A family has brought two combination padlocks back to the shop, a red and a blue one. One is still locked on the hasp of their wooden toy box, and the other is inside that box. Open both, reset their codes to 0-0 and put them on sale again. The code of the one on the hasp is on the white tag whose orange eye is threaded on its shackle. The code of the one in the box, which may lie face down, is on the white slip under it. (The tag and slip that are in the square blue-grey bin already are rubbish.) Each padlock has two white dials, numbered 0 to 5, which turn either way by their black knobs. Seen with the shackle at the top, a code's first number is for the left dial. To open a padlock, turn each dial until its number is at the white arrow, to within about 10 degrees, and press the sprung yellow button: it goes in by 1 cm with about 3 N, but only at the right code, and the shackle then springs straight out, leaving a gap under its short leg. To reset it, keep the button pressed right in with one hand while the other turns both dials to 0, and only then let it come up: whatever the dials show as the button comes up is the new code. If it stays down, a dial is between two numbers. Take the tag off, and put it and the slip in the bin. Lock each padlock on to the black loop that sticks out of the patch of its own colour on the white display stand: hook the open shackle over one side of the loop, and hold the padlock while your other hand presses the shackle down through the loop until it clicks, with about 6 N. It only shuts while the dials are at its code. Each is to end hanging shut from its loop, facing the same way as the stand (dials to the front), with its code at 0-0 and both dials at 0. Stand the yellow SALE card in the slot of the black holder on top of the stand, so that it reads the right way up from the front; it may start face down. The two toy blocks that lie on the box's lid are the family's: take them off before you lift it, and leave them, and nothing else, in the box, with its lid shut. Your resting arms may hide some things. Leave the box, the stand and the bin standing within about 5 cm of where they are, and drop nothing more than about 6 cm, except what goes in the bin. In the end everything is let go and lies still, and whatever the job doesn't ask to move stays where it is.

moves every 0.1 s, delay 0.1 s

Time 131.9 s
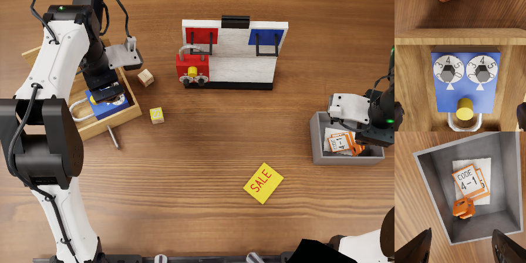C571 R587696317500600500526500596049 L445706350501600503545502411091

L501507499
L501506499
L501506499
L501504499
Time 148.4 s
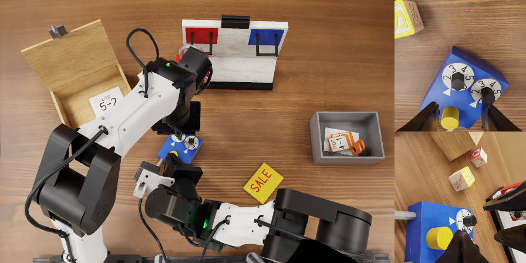C571 R483710310473544586539424552000 L489709323500600501600500500032

hold
L501495503501500499500
L501491507502500498500
L500500503501501499500
L498510498499501500500
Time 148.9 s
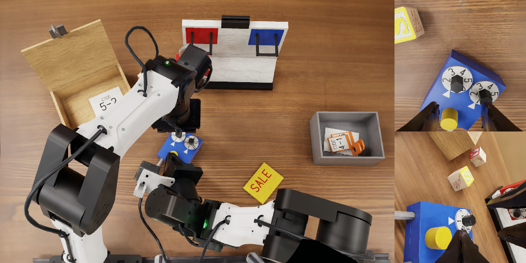C571 R483710310474544586539424551000 L489708325501600503600499501032

L498514493
L496519490496501502500
L495521488495501503500
L495521489495501502500
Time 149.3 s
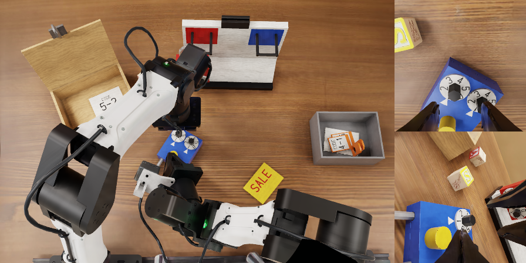C571 R483710310474544586539424551000 L489710326502600506600498500032

L495521488495501502500
L495518489495501502500
L495517489495501502500
L495518489496501502500
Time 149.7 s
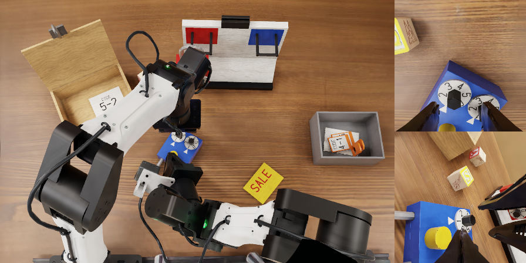C571 R483710310474544586539424551000 L489713326502600505600498500032

L495519489496501502500
L495517488495501503500
L495514488495501503500
L495512489495501502500
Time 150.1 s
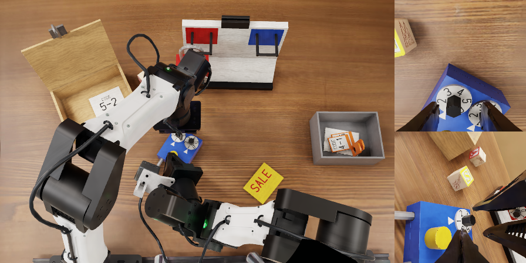C571 R483710310474544586539424551000 L489715326502600505600498500032

L496511489496501502500
L496511489496501502500
L496511489496501502500
L497509491496501502500
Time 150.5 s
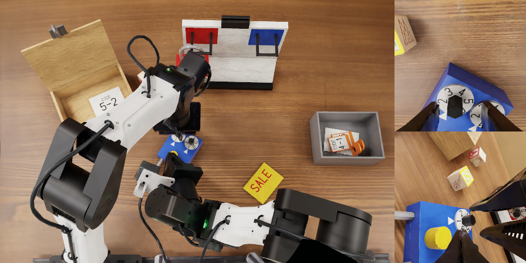C571 R483710310474544586539424551000 L489716325501600503600499500032

L498505494
L499502496
L500501497
hold
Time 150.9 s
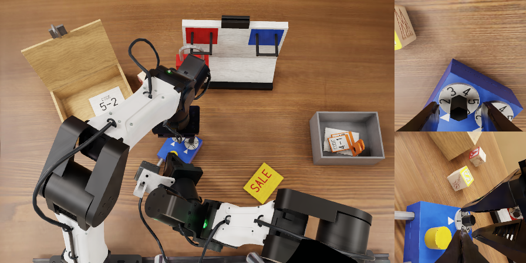C571 R483710310474544586539424551000 L488718324500600502600500500032

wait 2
L500496499501500499500
L501492499503500498500
L500496499501500499500
L501497500501500500500
L502495502502500499476
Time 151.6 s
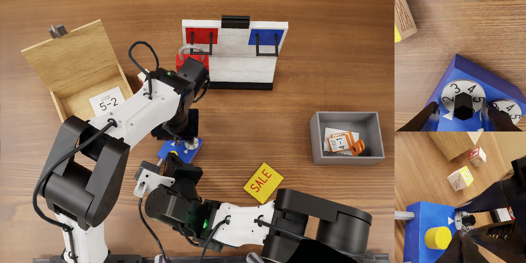C571 R483710310474544586539424551000 L487719322499600500600501500032

L502495503502500499476
L501495503502500499490
L501495503
L501495503
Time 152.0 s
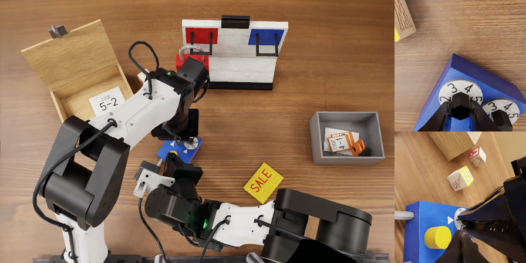C571 R483710310474544586539424551000 L487719322500600500600500500013

L502495503
L502495503502479499504
L501495503501458499500
L501496503501441499500
L501496503501432499500
L500496503501428499500
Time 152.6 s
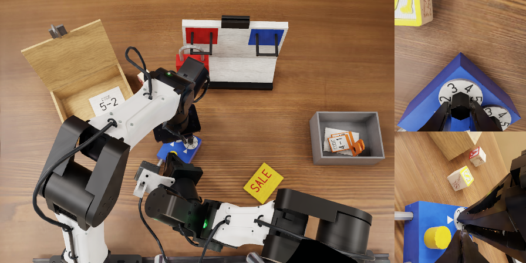C571 R483710310474544586539424551000 L488719322500600499587501549013

L500495503501426499500
L500496503501445499500
L500496503501465500500
L499496502502482500500
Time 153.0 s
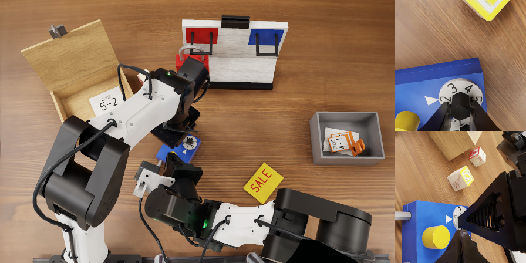C571 R483710310474544586539424551000 L488719323500600499553501585013

L499496503502490500500
L499496502502494500500
L499496502502496500500
L499496502502497500519
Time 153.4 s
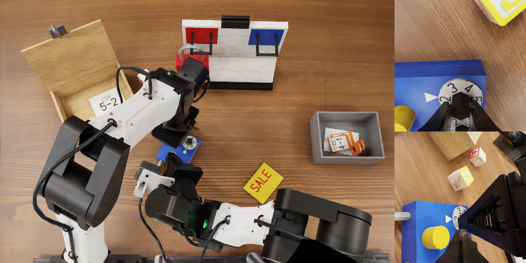C571 R483710310474544586539424551000 L488719323500600499548501588013

L499496502502499500519
L500496502501500500511
L500498501
hold
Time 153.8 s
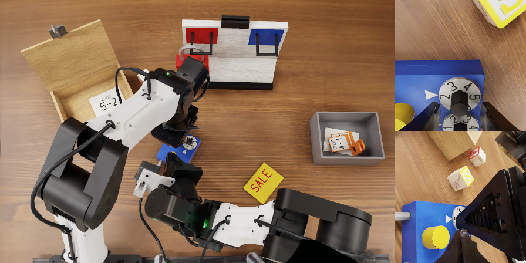C571 R483710310474544586539424551000 L487718323500600500547500588031

hold
L502490503501500500500
L503480506502500499500
L504470508503500499500
L506463510504500498500
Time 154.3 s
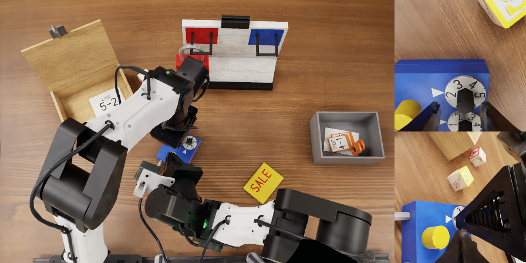C571 R483710310474544586539424551000 L487715322499600499547501588031

L503475506503500498500
L502490502501500499500
L506496500501501499506
L512496499501502499506
